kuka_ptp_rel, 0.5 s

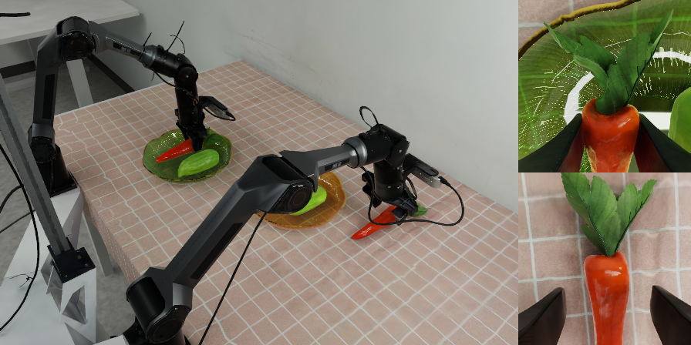R joints -2 142 -128 0 63 1, 563 -335 43, 27 -2 -96, -7 -100 0, 64. L joints -16 112 -75 -2 55 -14, 356 186 37, 1 0 -100, -3 -100 0, 35. Camera -119 -715 723, 49 62 -62, 79 -62 0

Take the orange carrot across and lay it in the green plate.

R: PTP_REL {A1 0.06, A2 0.91, A3 0.55, A4 -0.22, A5 -1.34, A6 0.15}
R: GRIP(8.6)
L: PTP_REL {A1 0.31, A2 0.26, A3 -0.45, A4 -0.27, A5 0.53, A6 0.39}
L: GRIP(54.9)
